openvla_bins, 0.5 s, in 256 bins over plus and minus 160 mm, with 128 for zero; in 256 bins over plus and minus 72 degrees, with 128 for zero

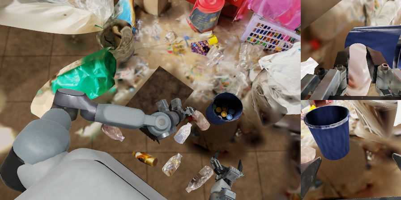R 357 244 944, 42 -64 64, 88 45 -13, 101. L 216 51 1062, 61 -15 77, 67 -41 -62, 22. Camera 1193, 0 -28 -96

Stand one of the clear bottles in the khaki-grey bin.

128 128 128 128 128 128 255 65 42 96 152 115 108 0
